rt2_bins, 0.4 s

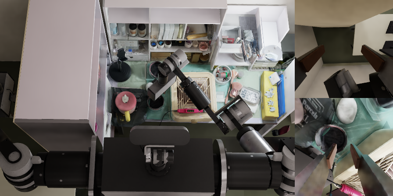R 437 -29 78, 0 0 -100, 71 -71 0, 28. L 259 544 419, -2 0 -100, -100 2 2, 74. Camera -198 29 1830, 33 0 -94, 1 -100 0

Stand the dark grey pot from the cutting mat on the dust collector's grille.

0 132 127 105 128 128 128 158 128 128 128 128 128 128 0
